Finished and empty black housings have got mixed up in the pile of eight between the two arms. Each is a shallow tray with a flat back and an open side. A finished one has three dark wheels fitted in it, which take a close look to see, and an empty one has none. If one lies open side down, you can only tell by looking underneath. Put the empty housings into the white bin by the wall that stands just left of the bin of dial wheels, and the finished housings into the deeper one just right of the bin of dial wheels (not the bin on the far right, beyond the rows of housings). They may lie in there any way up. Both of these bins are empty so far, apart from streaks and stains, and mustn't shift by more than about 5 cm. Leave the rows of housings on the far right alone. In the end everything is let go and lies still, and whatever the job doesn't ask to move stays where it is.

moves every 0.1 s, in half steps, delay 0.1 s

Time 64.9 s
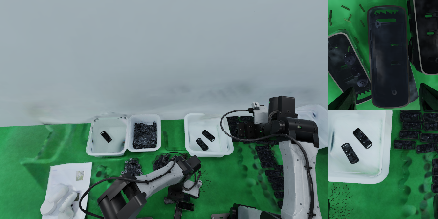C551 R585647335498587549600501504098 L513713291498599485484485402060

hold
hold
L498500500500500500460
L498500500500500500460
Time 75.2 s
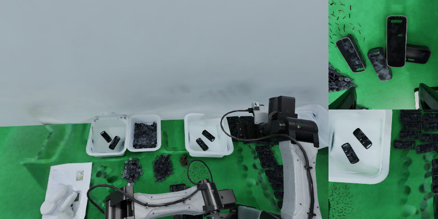C551 R585647335498587549600501504098 L525693277486598516485514402058

L520512480
L509510485
L503510488
L503512490
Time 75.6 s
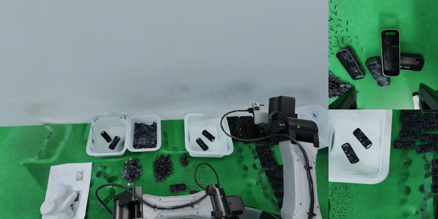C551 R585647335498587549600501504098 L528693275486598517483514403058

L503512490
L503512490
L503512490
L503512490
L503512490
L503510492
L502506496
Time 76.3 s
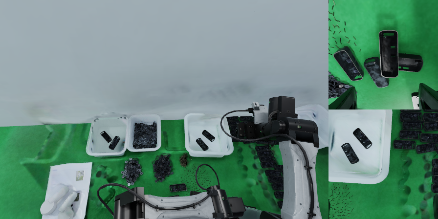C551 R585647335498587549600501504098 L529695274484597517483514403058

hold
hold
hold
L498518502494498502500
L493534507488494501500
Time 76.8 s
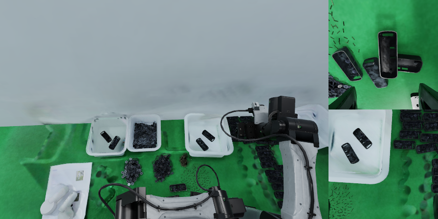C551 R585647335498587549600501504098 L529695274484597517483514402058

L483562513480490502500
L469588516473488508500
L463586509477494510500
L466570499483500509500
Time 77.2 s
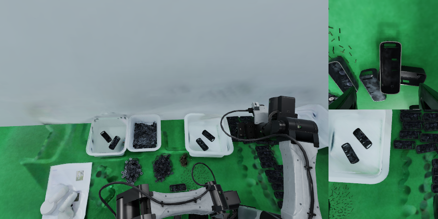C551 R585647335498587549600501504098 L528705277485599508490506401058

L470554494487504507500
L474548496492502505500
L472548498493502507500
L472548500493502507500
